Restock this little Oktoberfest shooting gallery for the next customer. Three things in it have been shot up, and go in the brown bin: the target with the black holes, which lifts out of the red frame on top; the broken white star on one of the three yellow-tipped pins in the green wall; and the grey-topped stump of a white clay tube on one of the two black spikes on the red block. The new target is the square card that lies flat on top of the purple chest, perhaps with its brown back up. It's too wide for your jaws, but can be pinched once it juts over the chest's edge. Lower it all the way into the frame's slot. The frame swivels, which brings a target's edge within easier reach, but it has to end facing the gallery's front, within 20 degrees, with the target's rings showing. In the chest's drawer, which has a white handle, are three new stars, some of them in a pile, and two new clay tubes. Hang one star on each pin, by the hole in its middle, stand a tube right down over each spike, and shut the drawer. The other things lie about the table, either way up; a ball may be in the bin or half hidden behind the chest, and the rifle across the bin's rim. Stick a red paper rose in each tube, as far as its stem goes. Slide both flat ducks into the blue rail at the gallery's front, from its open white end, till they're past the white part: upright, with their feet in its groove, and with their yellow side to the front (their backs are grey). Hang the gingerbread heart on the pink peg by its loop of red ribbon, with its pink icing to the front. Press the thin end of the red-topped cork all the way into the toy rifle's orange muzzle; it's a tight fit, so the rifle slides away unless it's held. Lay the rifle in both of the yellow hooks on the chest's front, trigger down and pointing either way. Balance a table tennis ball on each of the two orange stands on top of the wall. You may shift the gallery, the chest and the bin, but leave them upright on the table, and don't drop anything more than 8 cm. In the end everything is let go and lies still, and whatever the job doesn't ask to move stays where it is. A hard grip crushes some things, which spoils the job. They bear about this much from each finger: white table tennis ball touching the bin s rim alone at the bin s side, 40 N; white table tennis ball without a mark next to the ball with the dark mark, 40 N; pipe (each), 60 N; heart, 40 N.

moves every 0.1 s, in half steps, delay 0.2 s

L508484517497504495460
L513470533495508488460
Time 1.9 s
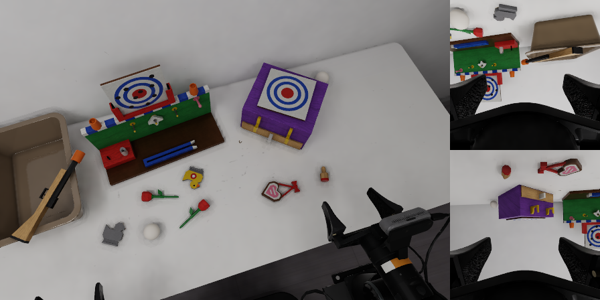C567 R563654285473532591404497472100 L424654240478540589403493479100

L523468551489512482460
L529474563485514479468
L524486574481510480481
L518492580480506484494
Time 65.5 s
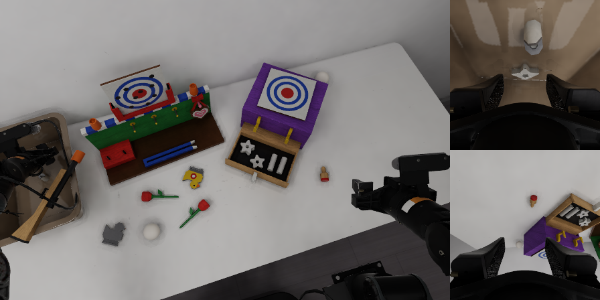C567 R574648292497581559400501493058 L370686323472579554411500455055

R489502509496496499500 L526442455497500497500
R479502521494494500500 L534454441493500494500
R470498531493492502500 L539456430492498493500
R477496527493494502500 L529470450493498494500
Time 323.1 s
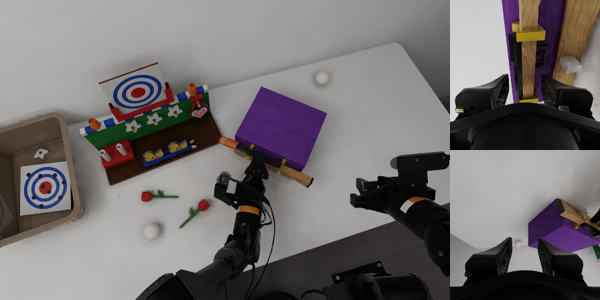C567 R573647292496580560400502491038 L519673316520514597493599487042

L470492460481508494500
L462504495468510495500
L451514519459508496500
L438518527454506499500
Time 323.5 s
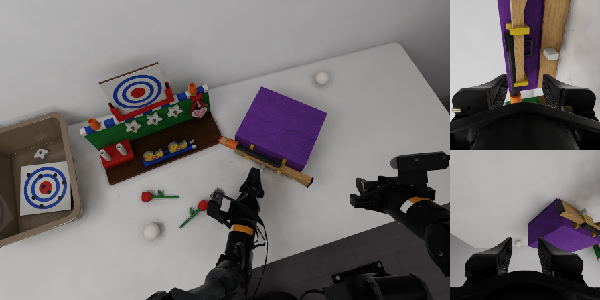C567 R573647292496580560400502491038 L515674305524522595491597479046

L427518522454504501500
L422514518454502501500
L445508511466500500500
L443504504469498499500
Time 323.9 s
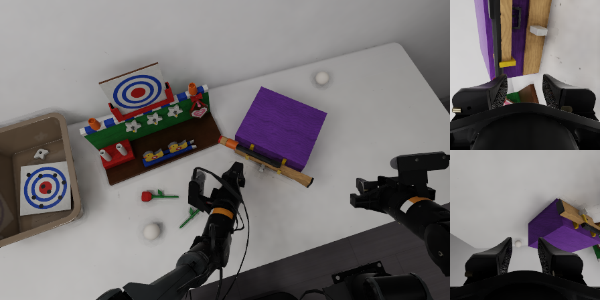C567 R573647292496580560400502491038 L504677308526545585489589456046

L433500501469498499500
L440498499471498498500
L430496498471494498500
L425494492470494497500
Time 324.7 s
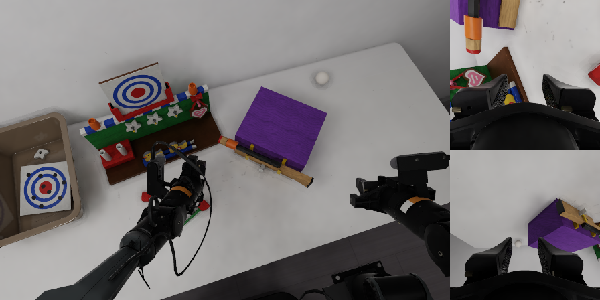C567 R573647292496580560400502491038 L481679308523573565491568427046

L425480478472492496500
L428478475474492496500
L427478472473492498500
L426482468473492500500
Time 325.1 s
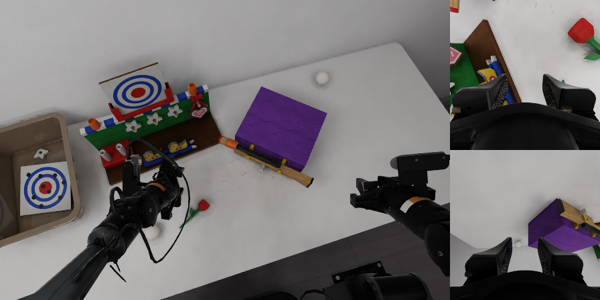C567 R573647292496580560400502491038 L469679303520583552493555417046

L428486468472492502500
L436488471477492501500
L449488476481494501500
L461496484487494502500
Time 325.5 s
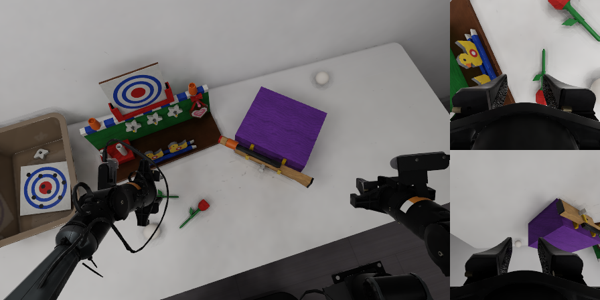C567 R573647292496580560400502491038 L455678297517591537496538408046

L473502494491496502500
L480506498493496502500
L483508501494496500500
L485510500494496500500
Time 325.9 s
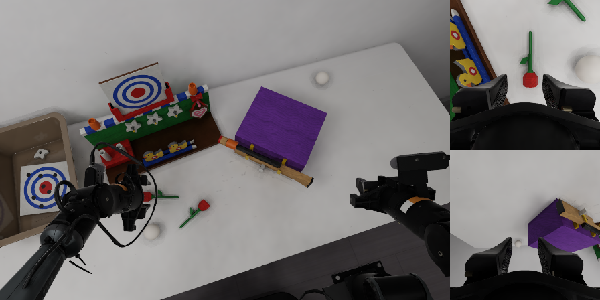C567 R573647292496580560400502491038 L449679293515594530497531405046

L487512500494496500500
L489510501494496500500
L489510501494496500500
L489508503496496499500
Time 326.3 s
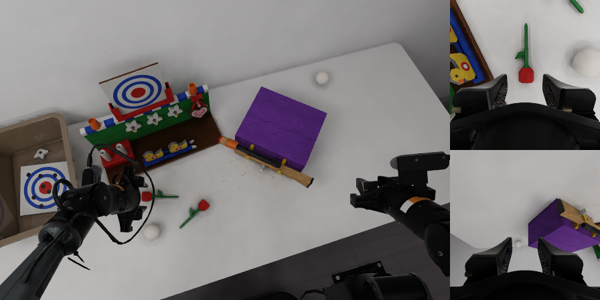C567 R573647292496580560400502491038 L447680292514595527497528404046

L493504504
L496500505
L500498506
L501498504
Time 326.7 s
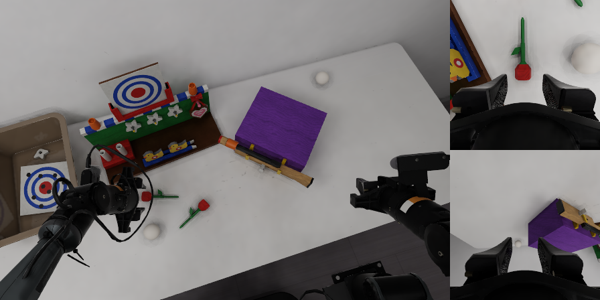C567 R573647292496580560400502491038 L445682292513596525497525403046

L501498504
L501498504
L501498504
hold
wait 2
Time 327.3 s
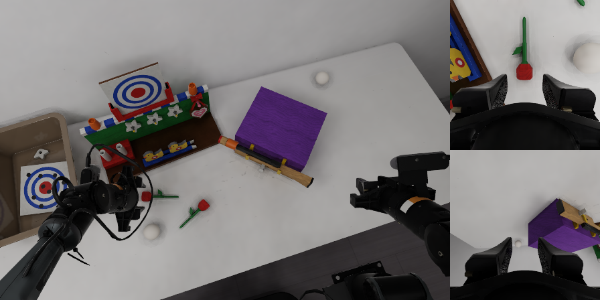C567 R573647292496580560400502491038 L445682292513596525498526403046

hold
L503514503
L506526508
L507532511
L507528512
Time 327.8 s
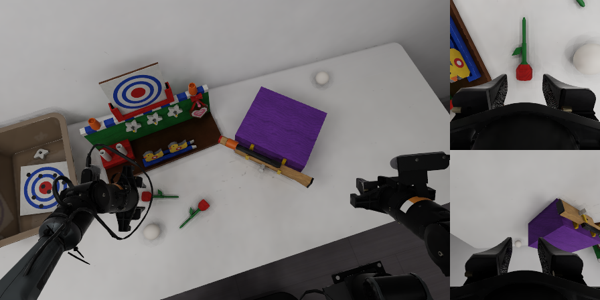C567 R573647292496580560400502491038 L445683292514596524498524403046

L507518512
L507514512
L507514511
L507514511
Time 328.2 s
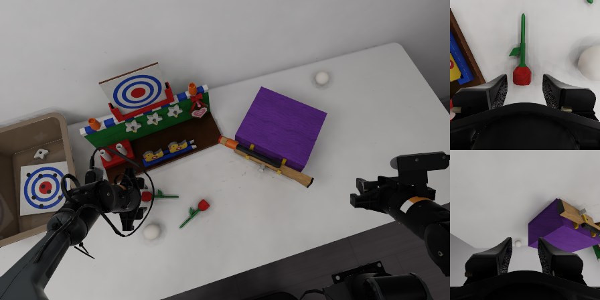C567 R573647292496580560400502491038 L445688293514596523501523403046

L507514511
L507516511
L507510511
L506504508
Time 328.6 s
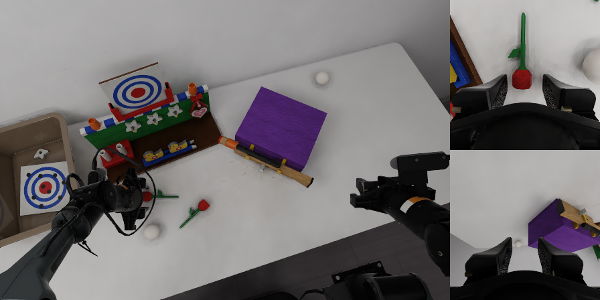C567 R573647292496580560400502491038 L445691294514596523501523403046

L506498508
L507498506
L507498506
L507498506
L503498505
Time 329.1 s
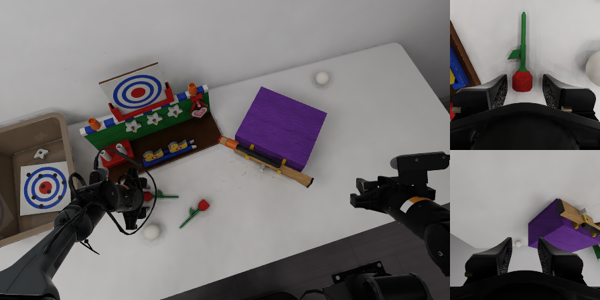C567 R573647292496580560400502491038 L446692294514596523501524403046

hold
hold
hold
L500500500500500500495
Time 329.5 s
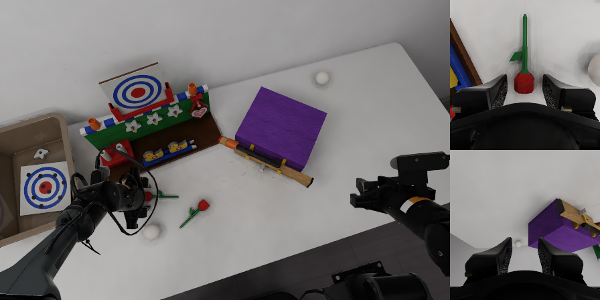C567 R573647292496580560400502491038 L446692295513596525499525403046

L502500501500500500495
L500500500500500500490
L500500500500500500490
L500500500500500500490
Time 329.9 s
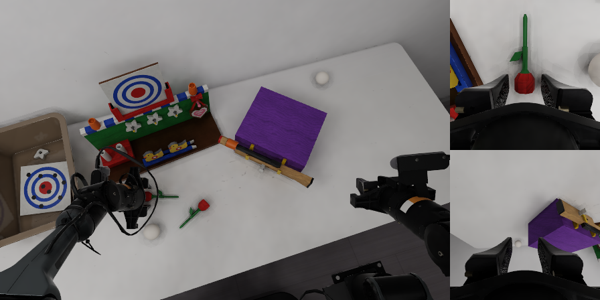C567 R573647292496580560400502491038 L446692295513596525499525403040

L500500500500500500490
L500500500500500500490
L500500500500500500490
L500500500500500500495
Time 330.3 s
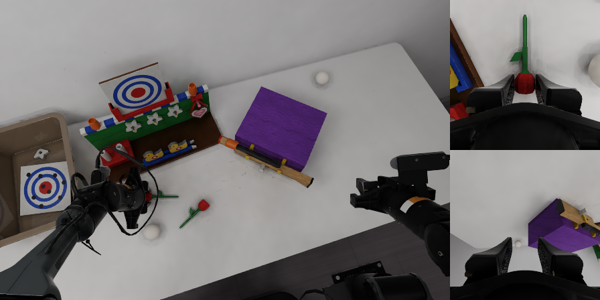C567 R573647292496580560400502491038 L446692295513596525499525403026

L500500500500500500495
L500500500500500500495
L500500500500500500505
hold
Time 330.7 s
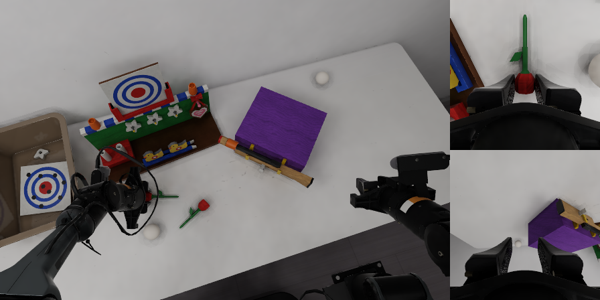C567 R573647292496580560400502491038 L446691295513596525499525403026

hold
L499474498
L499448498
L491432502503508509500
L484424506508516517500
L476438510513526525500
L472450517516530530500
L471458521520532531500
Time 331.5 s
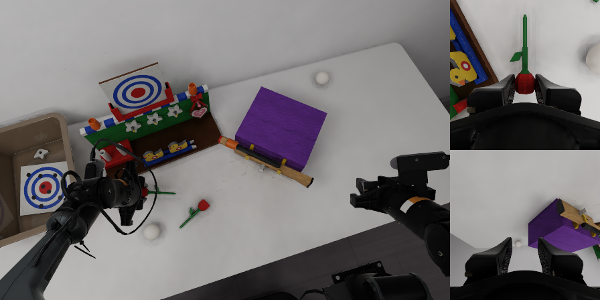C567 R573647292496580560400502491038 L445682296510596527493528404026

L473458527522534532500
L475456534526534531500
L477458535526534531500
L481458536527534529500
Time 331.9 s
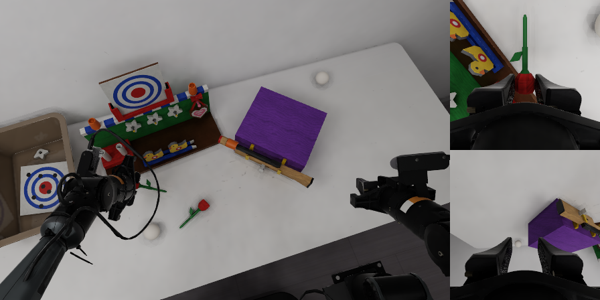C567 R573647292496580560400502491038 L441676300501593536472534410026

L482460532527534529500
L482460532527534527500
L482460532527534527500
L483458535529534527500
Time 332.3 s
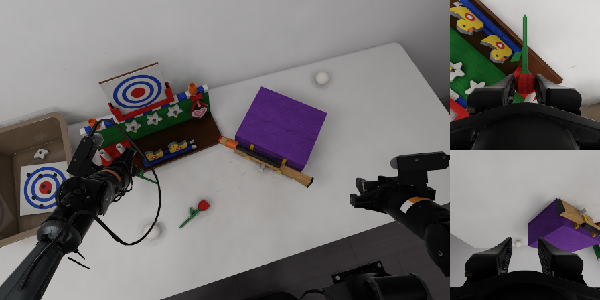C567 R573647292496580560400502491038 L438670306495587550451541423026

L483456535530532526500
L483454535532530526500
L482452534532530526500
L484452533532532526500
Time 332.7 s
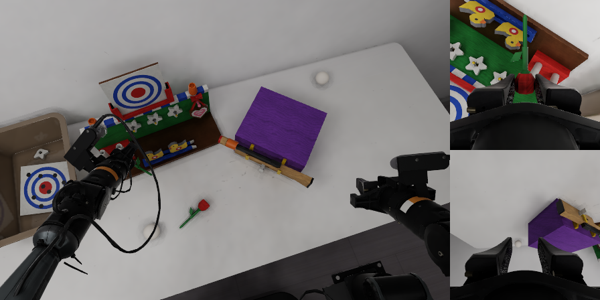C567 R573647292496580560400502491038 L437664313495577564432544441026

L484452533532532526500
L483452528532532526500
L484450526532530526500
L485452523530530526500
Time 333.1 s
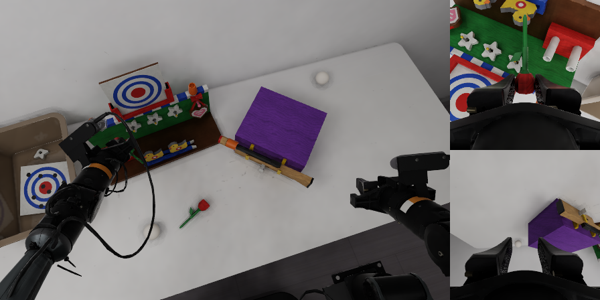C567 R573647292496580560400502491038 L435658319497564577418542462026

L486454521530530526500
L485458514529530527500
L486462511529530529500
L488470507527530529500
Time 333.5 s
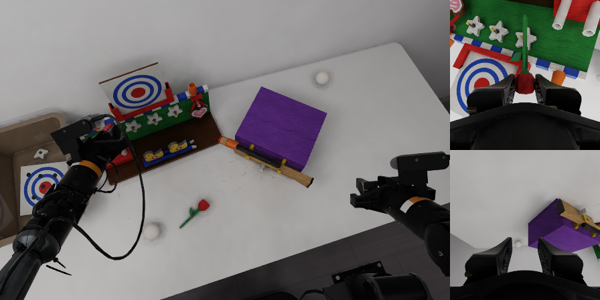C567 R573647292496580560400502491038 L432650324503550587408535483026

L488476505527532529500
L490486499524532530500
L491494495523532530500
L493508489519532528500
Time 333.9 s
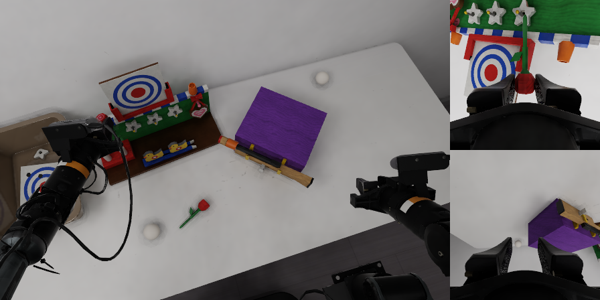C567 R573647292496580560400502491038 L430644327512536592402521505026

L496520486517532528500
L498520487511522520500
L501522490505512510500
L502522492
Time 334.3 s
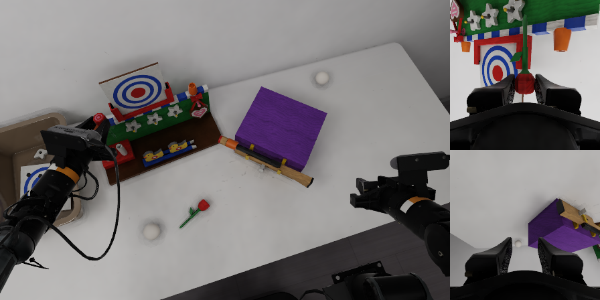C567 R573647292496580560400502491038 L429644326522529593402505522026

L500524494
L497524495
L497524495
L497522495
